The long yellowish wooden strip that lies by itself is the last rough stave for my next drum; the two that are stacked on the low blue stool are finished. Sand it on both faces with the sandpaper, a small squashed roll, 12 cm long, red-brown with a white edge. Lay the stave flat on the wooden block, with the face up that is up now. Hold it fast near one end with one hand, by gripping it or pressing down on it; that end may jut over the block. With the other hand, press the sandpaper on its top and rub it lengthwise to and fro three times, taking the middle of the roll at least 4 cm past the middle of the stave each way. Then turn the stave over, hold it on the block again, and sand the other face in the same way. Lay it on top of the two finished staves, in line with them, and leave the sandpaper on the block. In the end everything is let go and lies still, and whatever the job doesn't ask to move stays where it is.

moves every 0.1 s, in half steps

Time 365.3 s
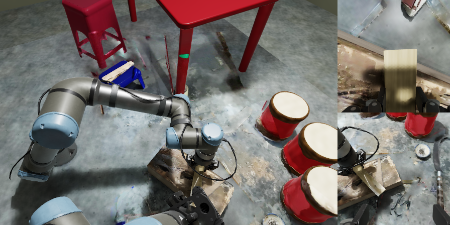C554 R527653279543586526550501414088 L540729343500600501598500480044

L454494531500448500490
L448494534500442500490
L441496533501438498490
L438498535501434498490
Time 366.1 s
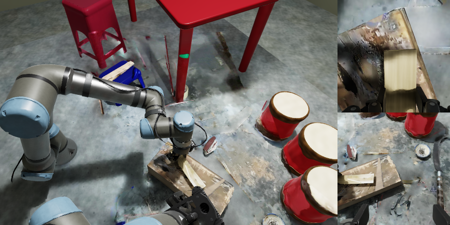C554 R527653279543586526550501414088 L519729354500600501585500553044

L435504524498438499490
L437506521500444500490
L442506520500448500490
L450508517500456500490
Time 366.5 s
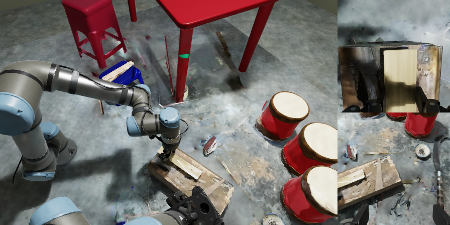C554 R527653279543586526550501414088 L506730359500600500557500582044

L460508514500462500490
L470506508500472500490
L481504505500484500490
L492502502500494500490
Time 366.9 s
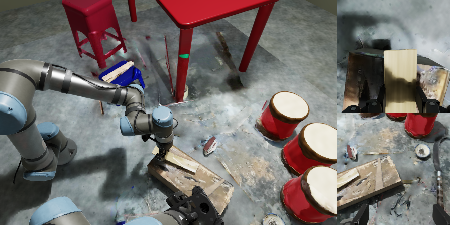C554 R527653279543586526550501414088 L501730360500600500543500590044

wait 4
L500504500
L500506500
L499508502
L497510501
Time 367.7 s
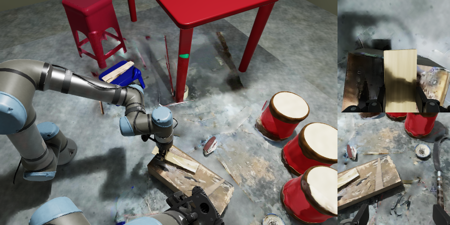C554 R527653279543586526550501414088 L501731360500600500543500590044

L497510501
L498510499
L500508500
L500508500
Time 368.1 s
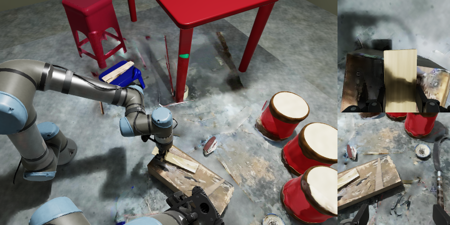C554 R527653279543586526550501414088 L501732360500600500543500590044

L500508500
L497508501
L497508501
L497508501
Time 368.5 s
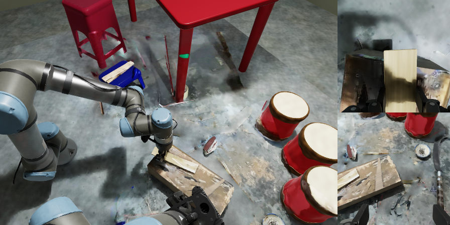C554 R527653279543586526550501414088 L501733360500600500543500590044

L500508500
L500510500
L500508500
L497506501
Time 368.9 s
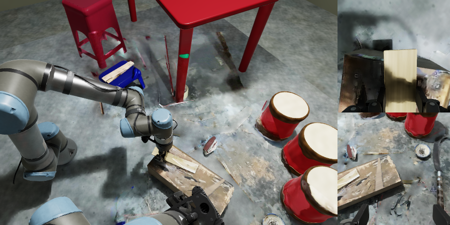C554 R527653279543586526550501414088 L501734360500600500543500590044

L497504501
hold
hold
hold
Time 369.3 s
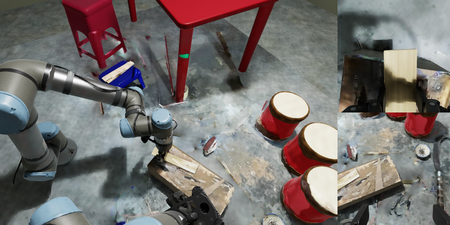C554 R527653279543586526550501414088 L500734360500600500543500590044

L500498500497500501525
L500496500496498502525
L497484498489498503525
L498472496484498504519
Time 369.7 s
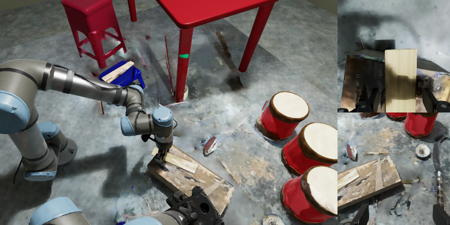C554 R527653279543586526550501414088 L500733360499600496542504591066

L496466495476498505505
L499476497485498503500
L496480495479496504500
L493478492473496507500
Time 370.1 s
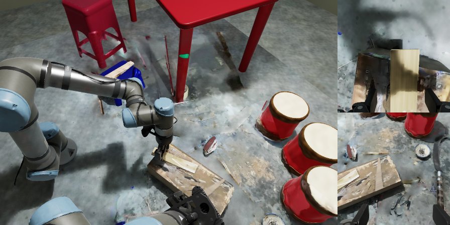C554 R527653279543586526550501414088 L499729360496598483540517590068

L491474488462494510500
L492478486462494510500
L492482486462494510500
L492482486462496510500
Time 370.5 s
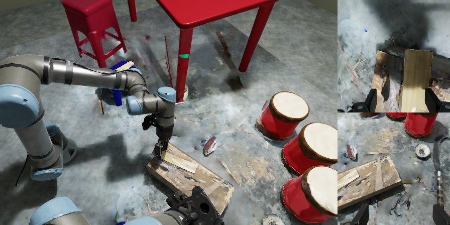C554 R527653279543586526550501414088 L497725357490591459535541584068

L491482488460496509500
L491482488460494509500
L491482488460494509500
L492480486462494510500
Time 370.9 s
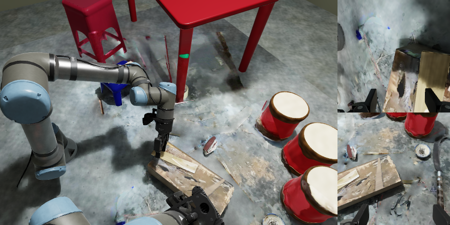C554 R527653279543586526550501414088 L495721355487577438529563572068

L496488491475496506500
L499496497489498503500
hold
hold
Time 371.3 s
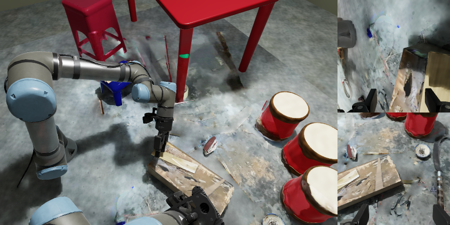C554 R527653279543586526550501414088 L495720354486572432527569567068

hold
L498498496497498501500
L487496490490496501500
L476492481478490501500
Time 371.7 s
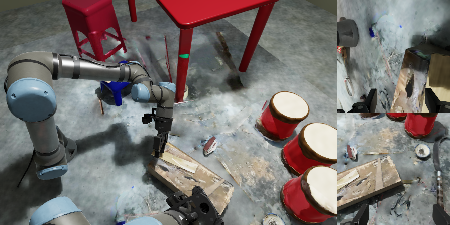C554 R527653279543586526550501414088 L494720353487569429525572565068

L467484474468482500500
L464474470457472498500
L466468471452464495500
L474462478448456493500
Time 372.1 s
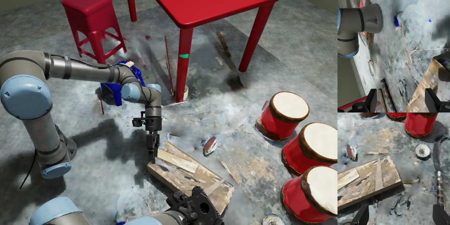C554 R527653279543586526550501414088 L488715348503547412516587547068

L482460487448448490500
L492462502448440490500
L501468519453432489500
L506478538457428491500
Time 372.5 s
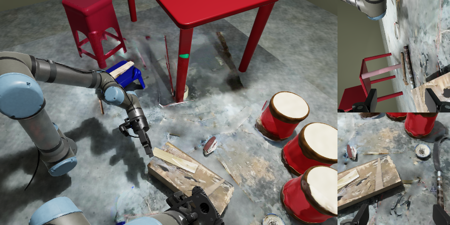C554 R527653279543586526550501414088 L486709349541516410509597521068

L505490554463424492500
L502504568470424496500
L494518573478426499500
L487528574483432502500
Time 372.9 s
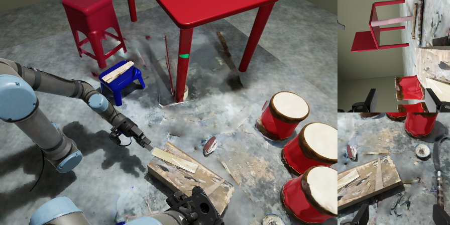C554 R527653279543586526550501414088 L486710361579500438505600506068

L483536569486440504500
L480534558490450506500
L482530543494462506500
L487520527497476505500
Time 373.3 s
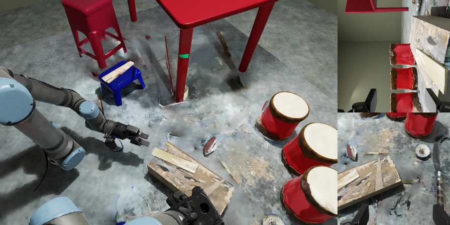C554 R527653279543586526550501414088 L483716371593500464500600500068

L494510510499490502500
hold
hold
hold
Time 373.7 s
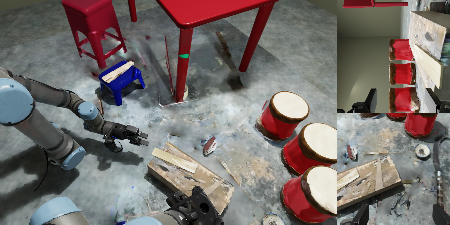C554 R527653279543586526550501414088 L482717372594500467500600500068

hold
L499510497
L500522496
L501530494
L501530494
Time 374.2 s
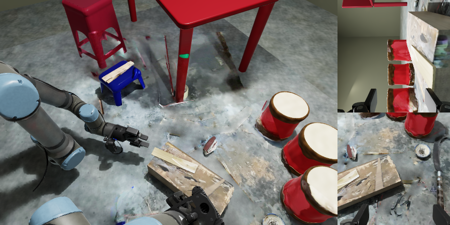C554 R527653279543586526550501414088 L482721371594500467500600500068

L501530494500502500500
L500530496
L501530494
L500528493500502500500
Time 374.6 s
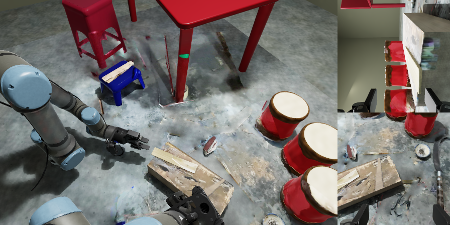C554 R527653279543586526550501414088 L483726370594500466500600500068

L500520496
L500518496
L502518497
L502520497500502500500
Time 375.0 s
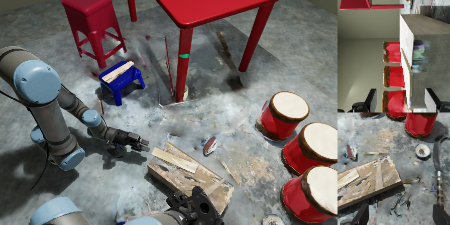C554 R527653279543586526550501414088 L483730369594500465500600500068

L505516496
L507512492500504500500
L508512493
L507510495500504500500
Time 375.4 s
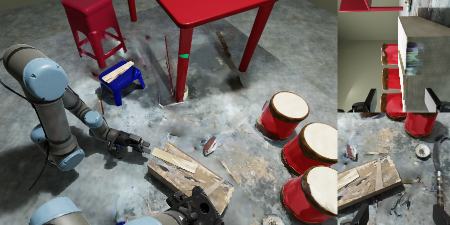C554 R527653279543586526550501414088 L484733368593500464500600500068

L509506496
L510502494500504500500
L510502494
L509502496500504500500
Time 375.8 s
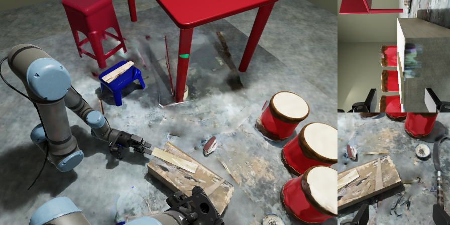C554 R527653279543586526550501414088 L486733367592500462500600500068

L508502498
L506502497
L505502496500502500500
L506500497
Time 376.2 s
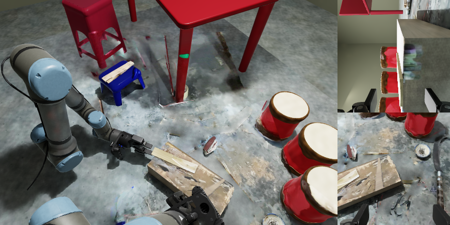C554 R527653279543586526550501414088 L487733367592500461500600500068

L505500499500504500500
L505500496
L504502498
L505500499
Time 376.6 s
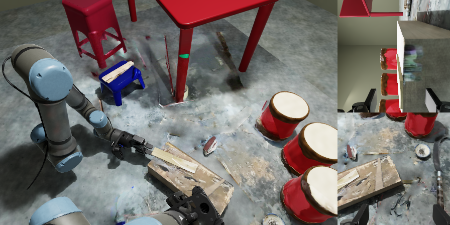C554 R527653279543586526550501414088 L488734366591500459500600500068

L505500499500502500500
L505500499
L505500499
L506500497
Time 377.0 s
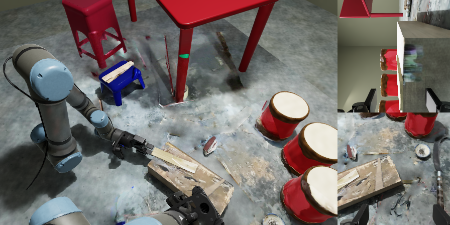C554 R527653279543586526550501414088 L488734366591500458500600500068

L506500497500502500500
L506500497
L503500499
hold
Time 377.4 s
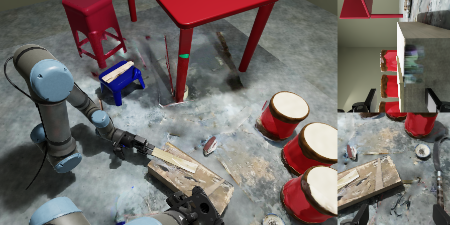C554 R527653279543586526550501414088 L489734365591500458500600499068

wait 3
R503500506
R513502521498498503500
R527504546497496505500
R544508572495494509500
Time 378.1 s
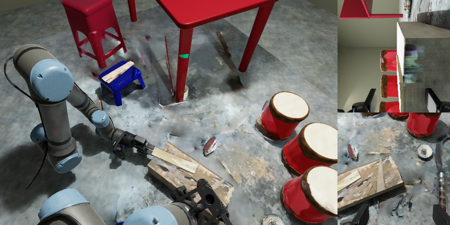C554 R530653284541588526551501414088 L489734366591500458500600499068

R555516597492494509500
R567528620490492513500
R573544637489492515500
R580562653488490516500
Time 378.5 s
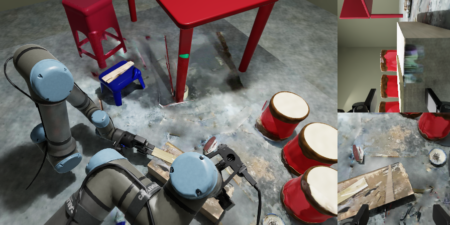C554 R541658303534591523555500416088 L489734366591500458500600499068

R581584667487490518500
R578606675487490518500
R575628678484490519500
R567648676484490519500
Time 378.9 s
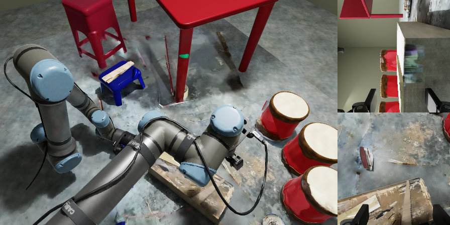C554 R557679338520597515561500420088 L489734366591500458500600499068

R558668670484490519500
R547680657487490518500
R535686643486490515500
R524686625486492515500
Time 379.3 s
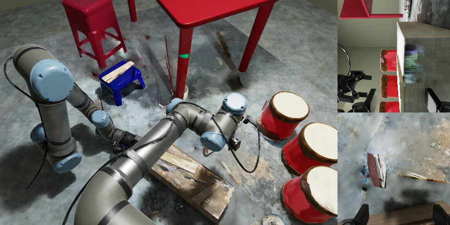C554 R565712367509599507565500424088 L489734366591500458500600500068

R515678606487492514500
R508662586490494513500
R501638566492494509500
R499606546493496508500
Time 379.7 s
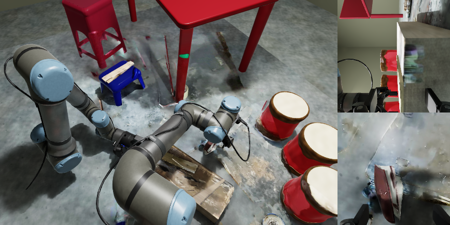C554 R567740382501600501568500427088 L489734366591500458500600500068

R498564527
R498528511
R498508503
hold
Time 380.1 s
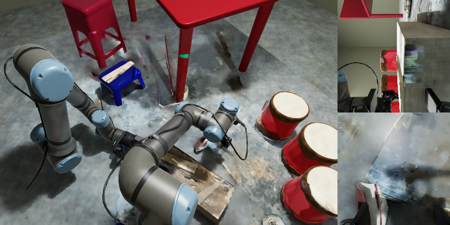C554 R567746384500600500569500427088 L489734366591500458500600500068

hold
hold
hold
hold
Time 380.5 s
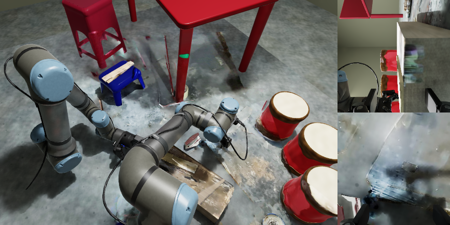C554 R566746384500600500569500427088 L489734366591500458500600500068

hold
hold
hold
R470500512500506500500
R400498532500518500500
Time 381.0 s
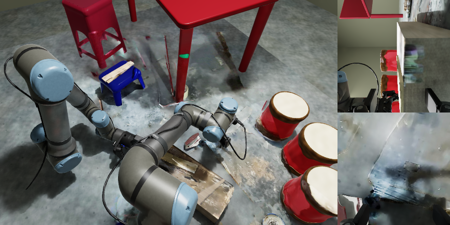C554 R563747386500600500567500426088 L489734366591500458500600500068

R339498545500528500500
R352494536500526500500
R424496516500514500500
R480494502
